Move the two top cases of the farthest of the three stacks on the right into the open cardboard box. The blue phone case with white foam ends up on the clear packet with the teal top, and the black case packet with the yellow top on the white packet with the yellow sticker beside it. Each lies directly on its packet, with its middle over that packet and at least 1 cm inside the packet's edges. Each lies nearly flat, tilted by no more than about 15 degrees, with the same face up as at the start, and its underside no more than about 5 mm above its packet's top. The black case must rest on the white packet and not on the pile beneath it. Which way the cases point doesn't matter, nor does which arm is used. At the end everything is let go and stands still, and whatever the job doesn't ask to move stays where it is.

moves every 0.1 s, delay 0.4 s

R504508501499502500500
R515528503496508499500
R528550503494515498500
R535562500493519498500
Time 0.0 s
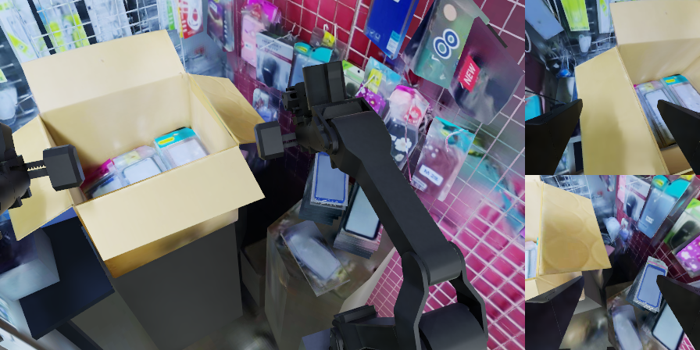C550 R515630386478565573596500529086 L404619353474555579595501531087

R534558496493518498500
R524539495495512499500
R511515497498505500500
R502502499
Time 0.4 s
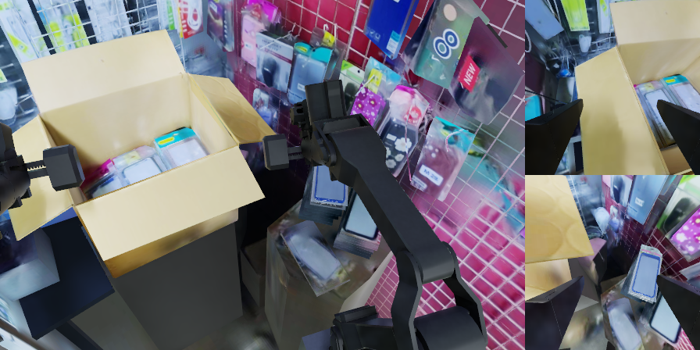C550 R522644387489570571599499516086 L404619353474555579595501531086

hold
hold
hold
hold
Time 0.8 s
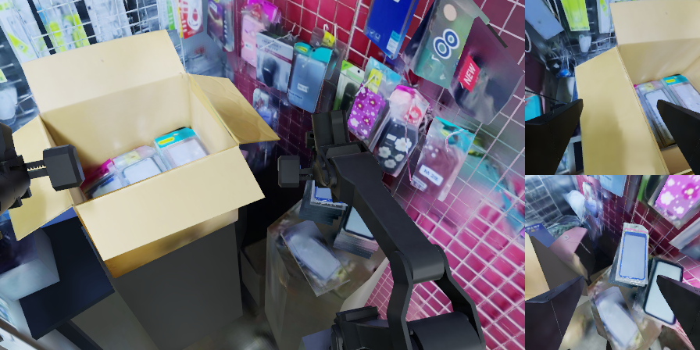C550 R530657385500574567600498501086 L404619353474555579595501531086

R502506504500501500500
R507522515497504500500
R516544525493507499500
R522560528490510499500
R525565524490510500500
R523558517492509501500
R517539510495506500500
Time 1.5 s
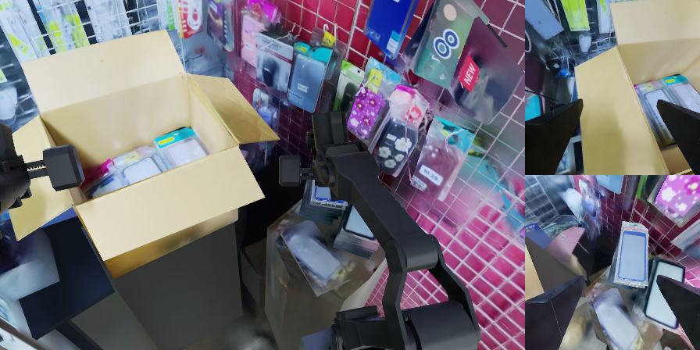C550 R532663389503576565600498498086 L404619353474555579595501531086

R507518503497503500500
R502504500
hold
hold
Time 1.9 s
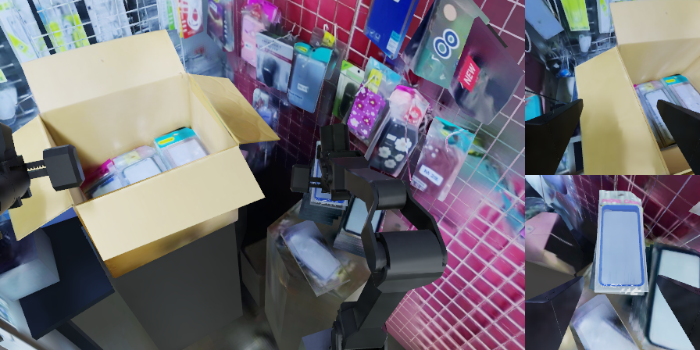C550 R541686396510583555599497486086 L404619353474555579595501531086

hold
hold
R500501501
R500503502
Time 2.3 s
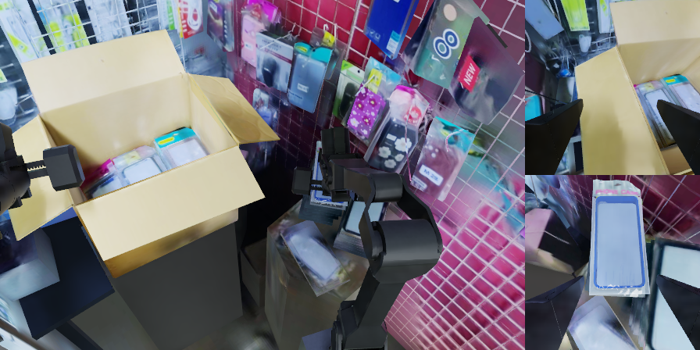C550 R542688397511584553599497484086 L404619353474555579595501531086

R501504502
R501504503
R500504503
R500504503
R501504503
R500504503
R501504503
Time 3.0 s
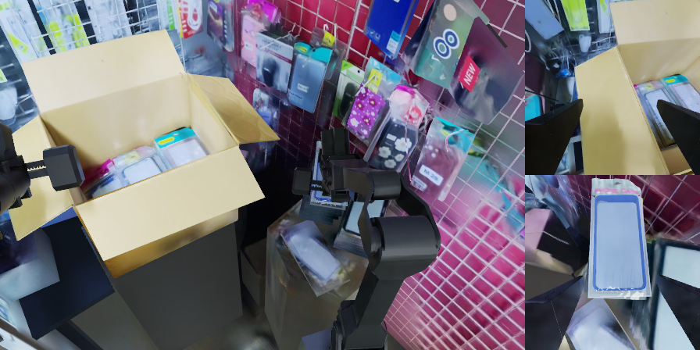C550 R543690398511584553599497484086 L404619353474555579595501531086

R501503503
R501504503
R500504502500501499500
R500504503
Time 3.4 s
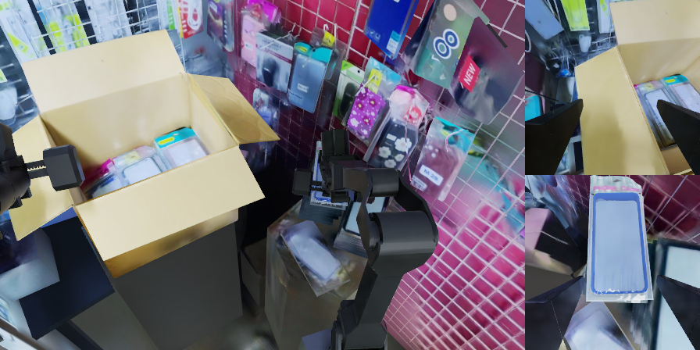C550 R543692398511584553599497483086 L404619353474555579595501531086

R500504502
R501504503
R501504503
R501502502
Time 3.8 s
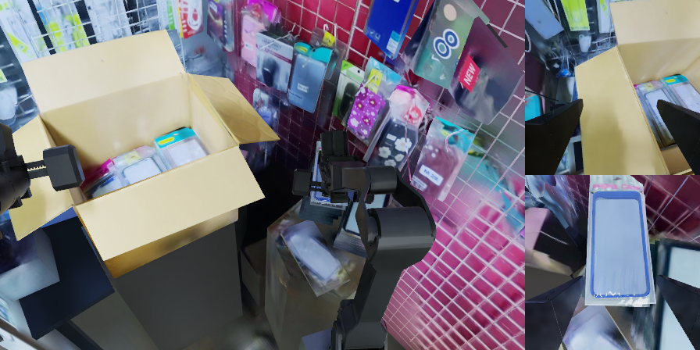C550 R543693399512584553599497483086 L404619353474555579595501531086

R500503502
R500504502
R500504502
R500503502
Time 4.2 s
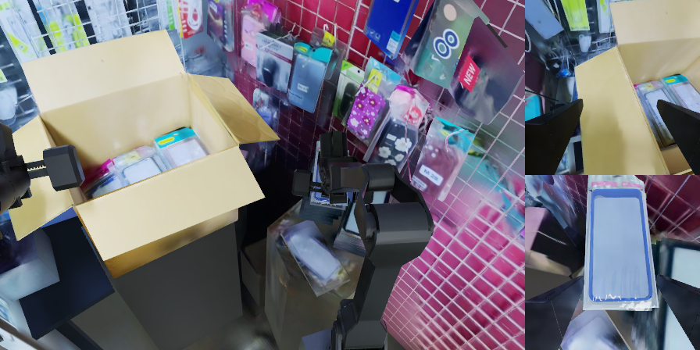C550 R543695400512584553598497483086 L404619353474555579595501531086

R501504502
R501504502
R500504502
R500503501
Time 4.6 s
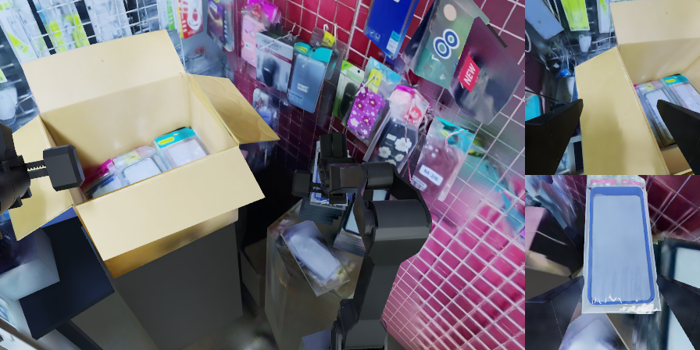C550 R543696401512584553598497483086 L404619353474555579595501531086

R500503501
R500504502
R500505502
R500504502
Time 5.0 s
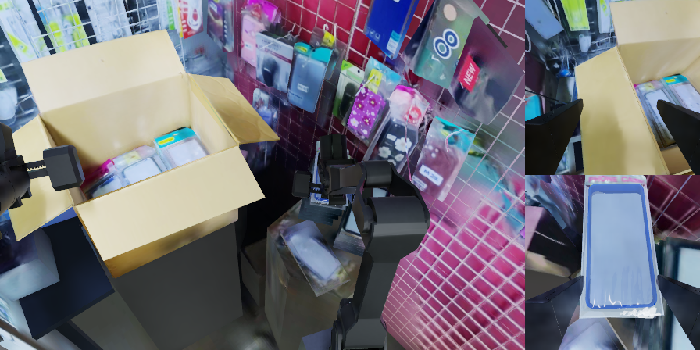C550 R543697401512584553598497483086 L404619353474555579595501531086

hold
hold
hold
hold
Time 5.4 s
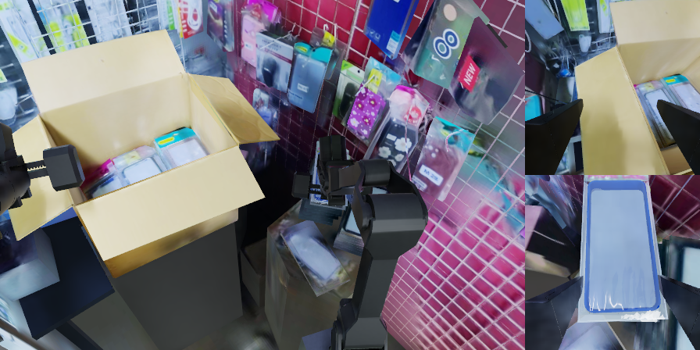C550 R543699402512584553598497483086 L404619353474555579595501531086

hold
R501500500500500500476
R500500500500500500476
R500499500500500500487
R500500500500500500489
R501500500501500500489
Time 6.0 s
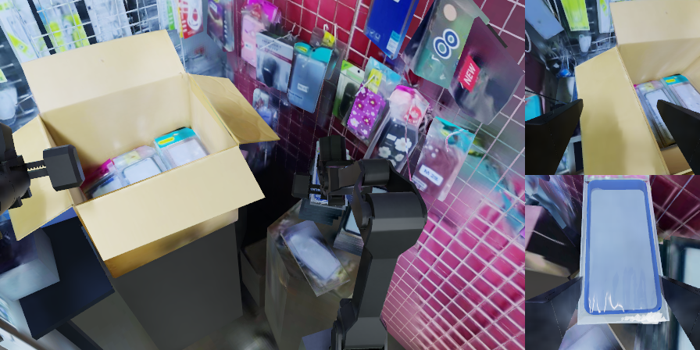C550 R543699402512584553598497483081 L404619353474555579595501531086

R500500500500500500489
R497499496500504500490
R494498494500506500490
R493499493500508500490
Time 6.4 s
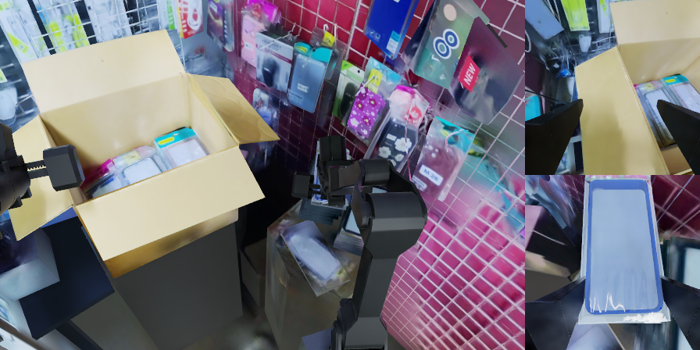C550 R544699402512584553598497483074 L404619353474555579595501531086

R494498494500507500490
R497498496500504500490
R497499497501504500490
R496500496501504500490
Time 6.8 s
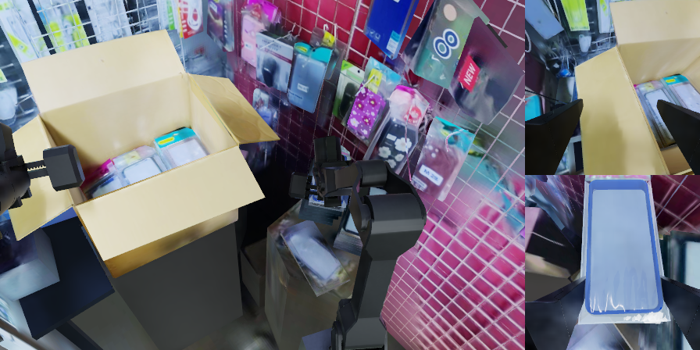C550 R542699401515584552597496478074 L404619353474555579595501531086

R495500495500505500490
R496500495500505500490
R496499497500504500490
R497499497501504500490
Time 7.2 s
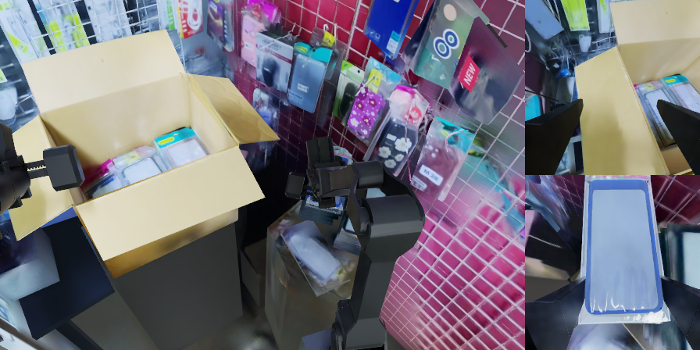C550 R540698399519584551596496471074 L404619353474555579595501531086

R497500497501503500490
R497500497500504500490
R497500497500504500490
R498499498500503500490
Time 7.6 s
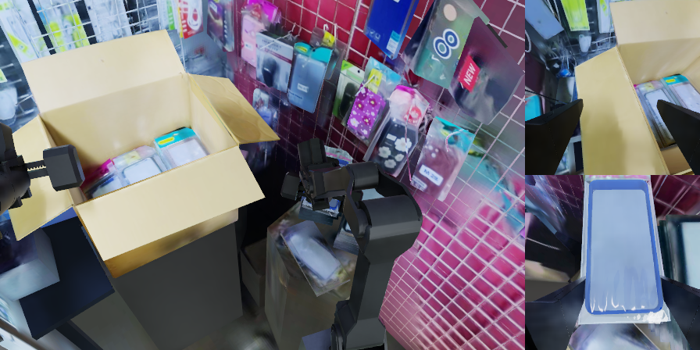C550 R539698397522584550594496466074 L404619353474555579595501531086

R497500498500502500490
R497502497500503500490
R497501497501504500490
R497502496500503500490
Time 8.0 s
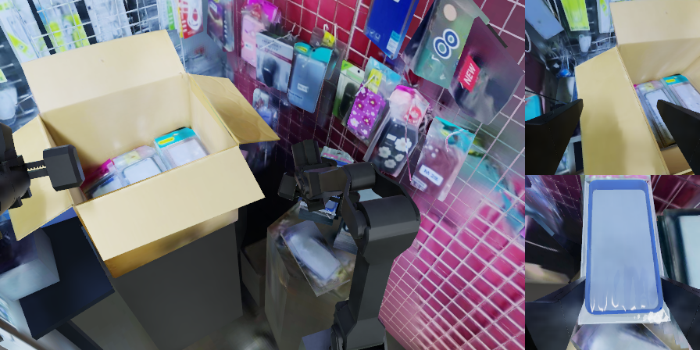C550 R537698396525583549592495461074 L404619353474555579595501531086

R497502496500503500490
R498501498
hold
hold
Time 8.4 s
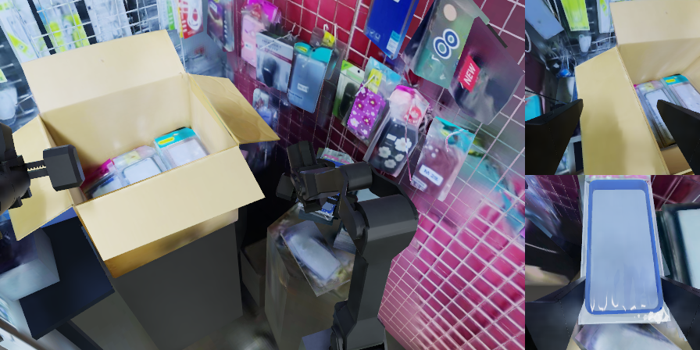C550 R536699395527583548590495457074 L404619353474555579595501531086

hold
hold
R500501499500501500514
R500500500500500500513
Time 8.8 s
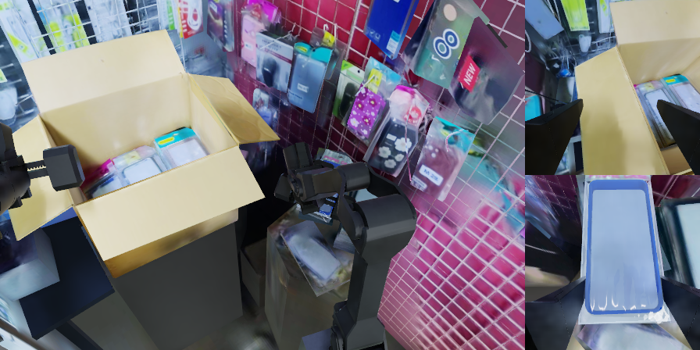C550 R536699394528583548589495455074 L404619353474555579595501531086

R500500500500500500510
hold
hold
hold
hold
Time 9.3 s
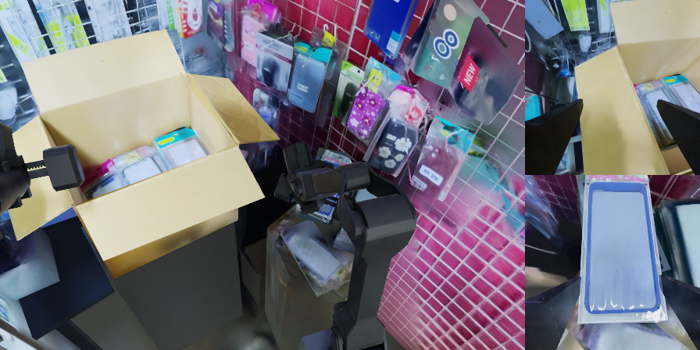C550 R536699394528583548589495455088 L404619353474555579595501531086

hold
R502497505499500501500
R504495508497500501500
R504494510497500501500
R504495509497499501500
R504495508
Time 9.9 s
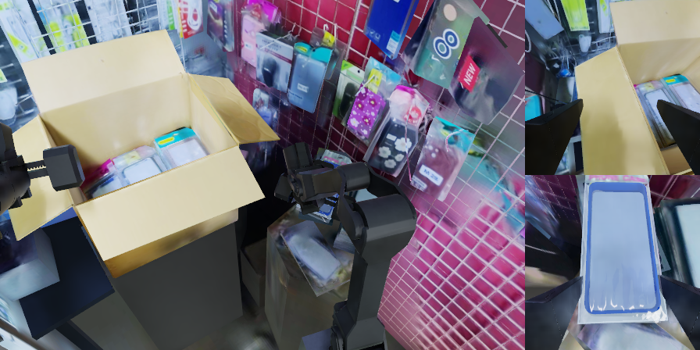C550 R536699395528583548589495455086 L404619353474555579595501531086

R503497505498500501500
R502499505498500501500
R502500506
R503499507498500501500
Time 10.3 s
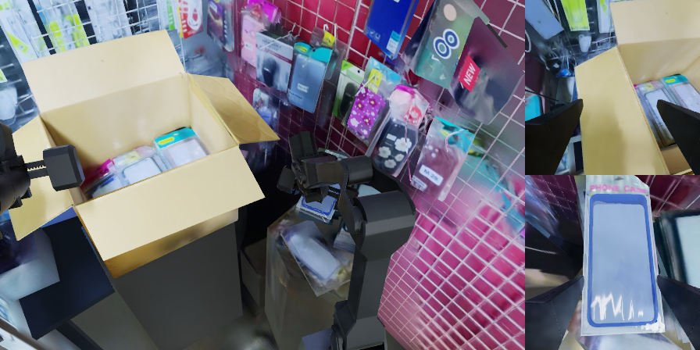C550 R538697398527585545589495455086 L404619353474555579595501531086

R503500505
R503499505498500501500
R502500505
R502499505498499501500
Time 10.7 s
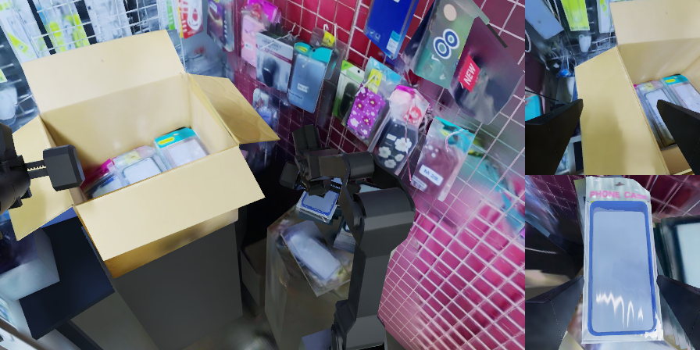C550 R539696401526587543589495455086 L404619353474555579595501531086

R502500504
R502500504
R502500504499500500500
R502500504
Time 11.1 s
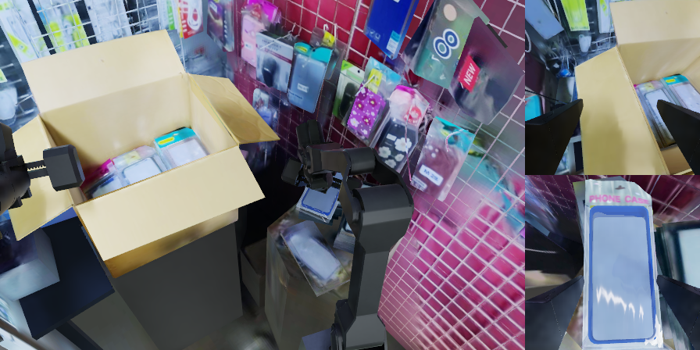C550 R540696403524588541589496456086 L404619353474555579595501531086

R501500503
R501500503499500501500
R502500503
R502500504498500500500
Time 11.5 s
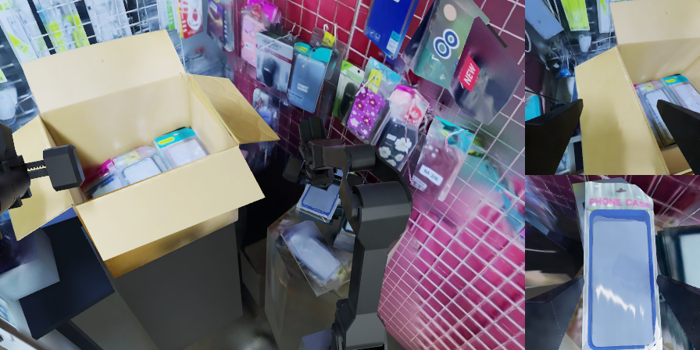C550 R540696404524589539590495456086 L404619353474555579595501531086

R502500504
R501501503
hold
hold
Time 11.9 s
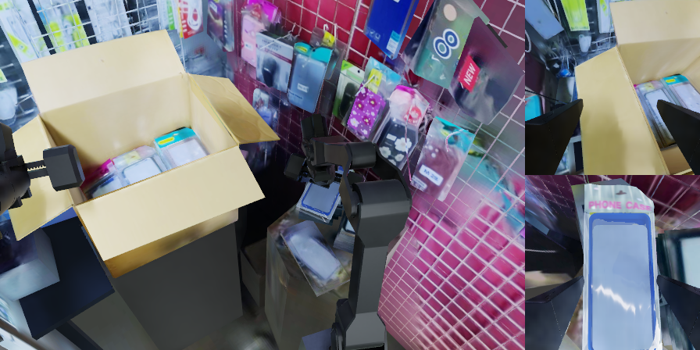C550 R541696405523590538590496456086 L404619353474555579595501531086

hold
hold
R501501500
R501503500
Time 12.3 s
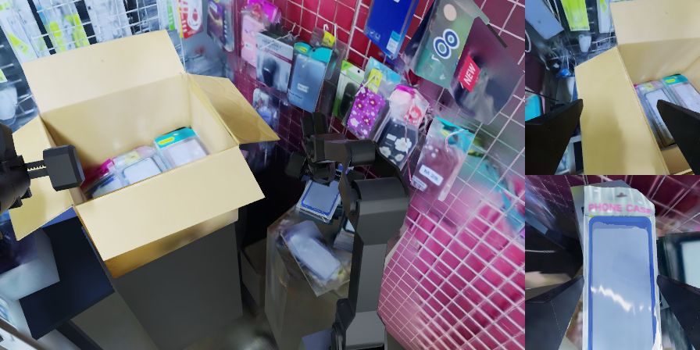C550 R541696406523590537590495456086 L404619353474555579595501531086

R500502500
hold
R499500500500499501476
R500500499500500501476
R500500499499500500487
R500500500500500500489
R500500501500500500489
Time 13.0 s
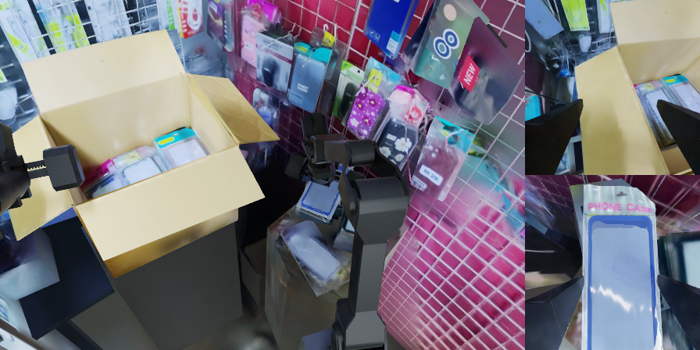C550 R542697407523590537590495456081 L404619353474555579595501531086

R499501500500500500489
R496485491500498500490
R492471482501496500490
R487464472503489500490
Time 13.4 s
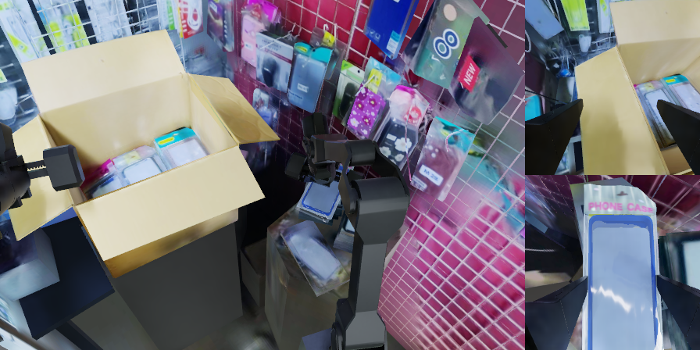C550 R541697406523590537590495457074 L404619353474555579595501531086

R485465466504484499490
R485463465504482499490
R486458470505482499490
R491453478506483499490
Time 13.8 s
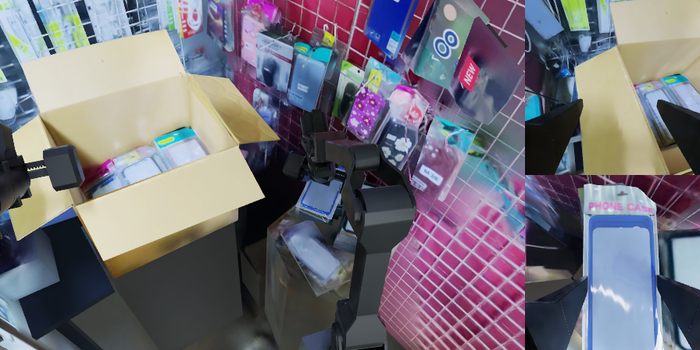C550 R539690402521590539592496460074 L404619353474555579595501531086

R494450484506484499490
R495447494506487500490
R494445501505489500490
R493446509504492500490
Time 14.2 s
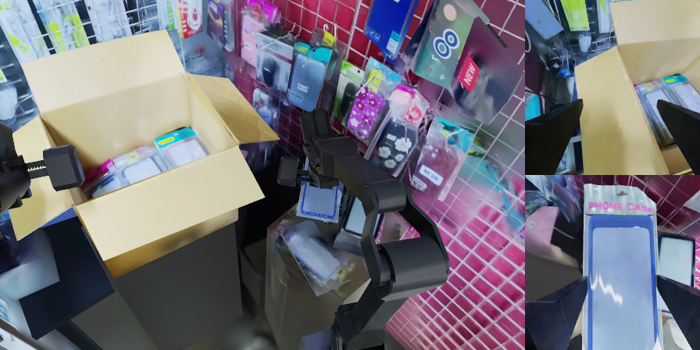C550 R533674390511587548598496483074 L404619353474555579595501531086

R492448514504493499490
R491450519504495499490
R490451522504496499490
R490452524503497499490
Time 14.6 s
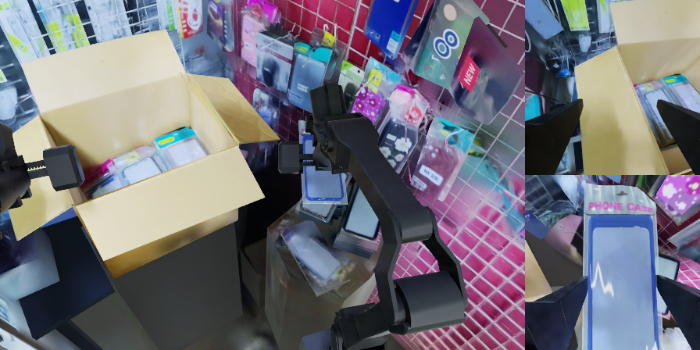C550 R531653388502583555600497500074 L404619353474555579595501531086

R490452525503497499490
R490453526503498499490
R490454527503498499490
R495472516
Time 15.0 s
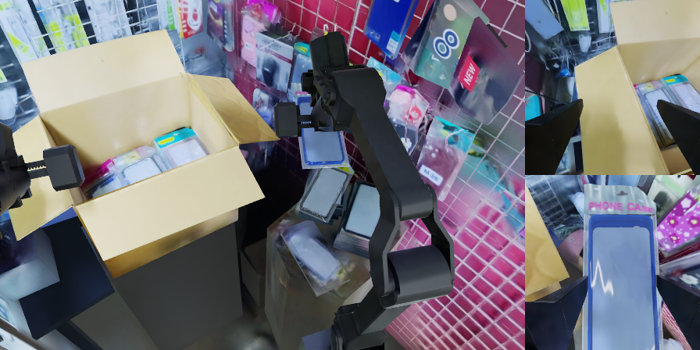C550 R527633397499580559600496507074 L404619353474555579595501531086

R499491505
hold
hold
hold
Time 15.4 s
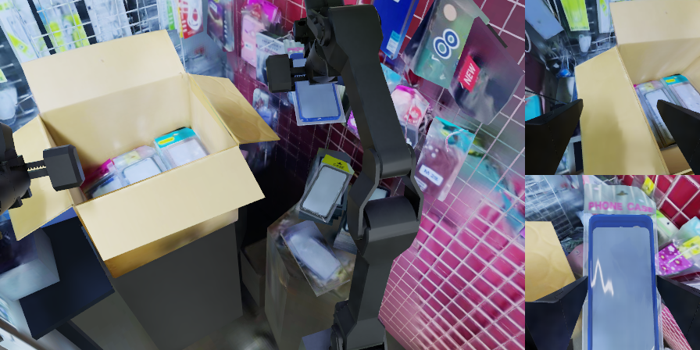C550 R524615407498578563599494510074 L404619353474555579595501531086

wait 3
R494500500500499500490
R478501501501496500490
R456503501503492501490
R435505499504489501490
R421506493504487502490
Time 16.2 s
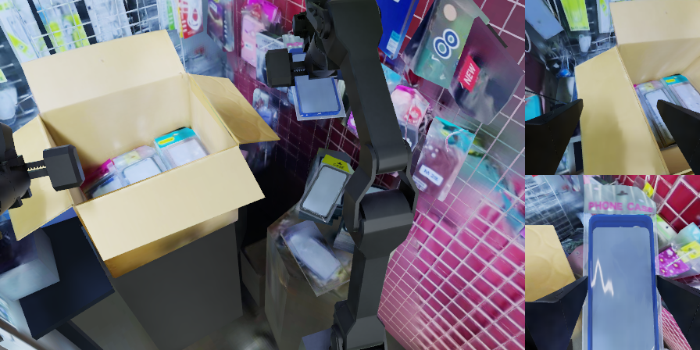C550 R523614408498578562599494510074 L404619353474555579595501531086

R411506484505486503490
R407507475505485504490
R408508467505485504490
R417506462504486504490
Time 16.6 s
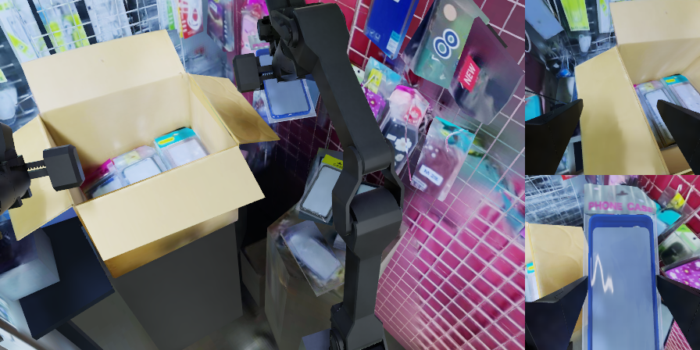C550 R504616408490575565597494522074 L404619353474555579595501531086

R430505461504488504490
R448505466502491503490
R469503478501494502490
R488501491
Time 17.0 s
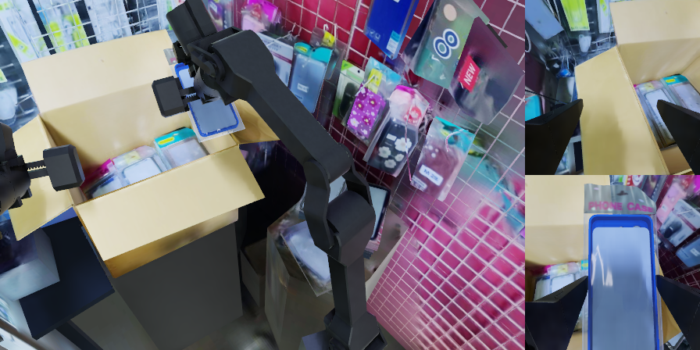C550 R467618398473570566591496542074 L404619353474555579595501531086

hold
hold
hold
hold
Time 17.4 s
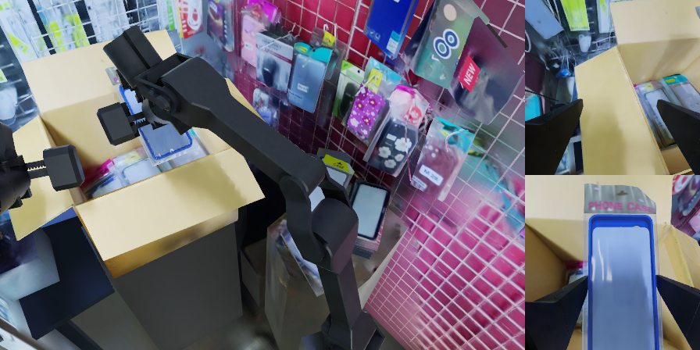C550 R448620387463567564585498552074 L404619353474555579595501531086

hold
R501506501500500498490
R501512502499501496490
R501515502498501496490
R501515502498500496490
R502515502498500496490
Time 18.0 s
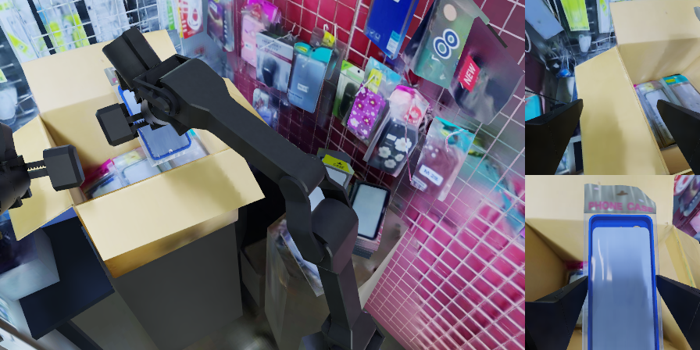C550 R448620387463567565585498552074 L404619353474555579595501531086

R501516503498500496490
R500516502498500496490
R501512502499501497490
R502511502499501496490
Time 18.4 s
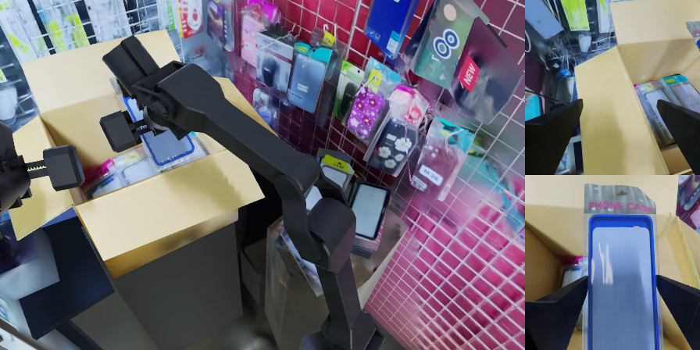C550 R449626387467570563586494551074 L404619353474555579595501531086

R502513503499501495490
R502515502498500495490
R502515502498500495490
R502516502498500495490
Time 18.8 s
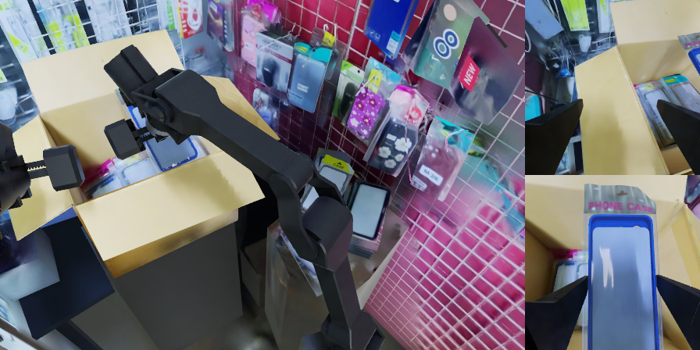C550 R449631388471573562586491551074 L404619353474555579595501531086

R502515502498500495490
R503516502498501495490
R502509501499501497490
R502510502499501497490
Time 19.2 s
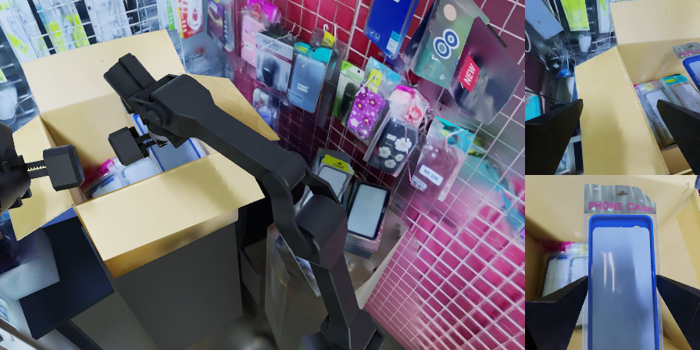C550 R450637389476576560585487551074 L404619353474555579595501531086

R502512502498500496490
R502516502497500494490
R502516502498501494490
R502513502499501495490
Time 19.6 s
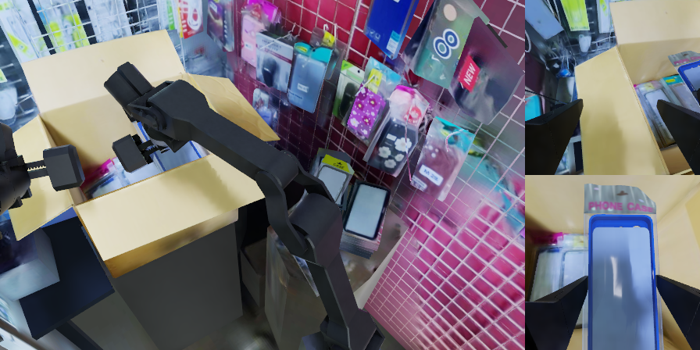C550 R451642389481578559585483551074 L404619353474555579595501531086

R502514502498501496490
R503514502498501496490
R501508501
R501506501499500498490
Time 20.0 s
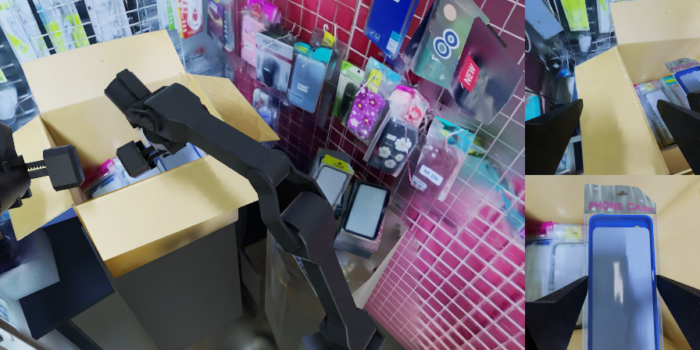C550 R452647390487581557584479550074 L404619353474555579595501531086

R501508502
R501511502499500498490
R502510502
R501509501499500498490
